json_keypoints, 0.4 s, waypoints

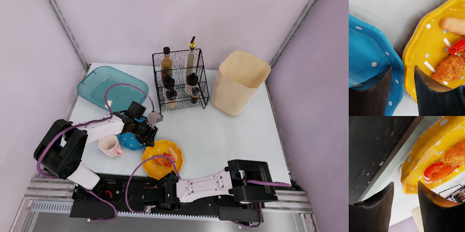R 74 -15 30, 46 15 -88, 67 59 45, 32. L 231 100 31, 10 -57 -82, -71 -62 34, 30. Camera -114 -8 864, 51 0 -86, 4 -100 2
{"right": {"points": [19.1, -32.6, 134.7, 56.8, -30.2, 17.9, 91.7, 0.1, 41.2]}, "left": {"points": [219.3, 168.0, 129.5, 212.9, 84.5, 40.0, 248.5, 115.4, 22.7]}}

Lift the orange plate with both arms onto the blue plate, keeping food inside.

{"right": {"points": [18.7, -32.0, 135.3, 66.8, -20.3, 25.5, 80.3, -8.5, 34.5]}, "left": {"points": [219.3, 168.1, 129.9, 224.4, 93.2, 35.8, 238.7, 105.4, 28.9]}}
